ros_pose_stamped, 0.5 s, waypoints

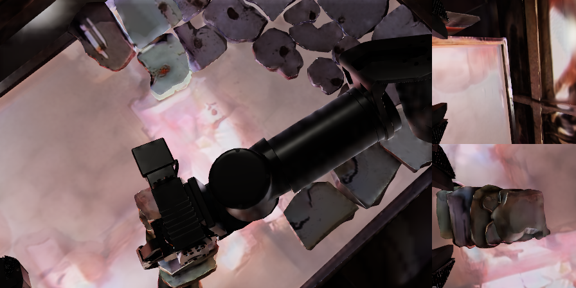R 305 -50 101, 0 2 -100, -31 -95 -2, 73. L 487 228 149, 81 -13 -57, -16 -99 1, 82. Camera 157 14 1157, 23 -20 -95, -65 -76 0
right_pose: {position: {x: 0.3054, y: -0.0504, z: 0.1011}, orientation: {x: -0.988, y: 0.155, z: 0.001, w: 0.009}}
right_gripper: {position: 0.0730}
left_pose: {position: {x: 0.4871, y: 0.2282, z: 0.1493}, orientation: {x: 0.884, y: -0.068, z: 0.461, w: 0.039}}
left_gripper: {position: 0.0824}

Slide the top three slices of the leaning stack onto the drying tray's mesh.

right_pose: {position: {x: 0.3053, y: -0.0488, z: 0.0896}, orientation: {x: -0.989, y: 0.150, z: 0.001, w: 0.010}}
right_gripper: {position: 0.0729}
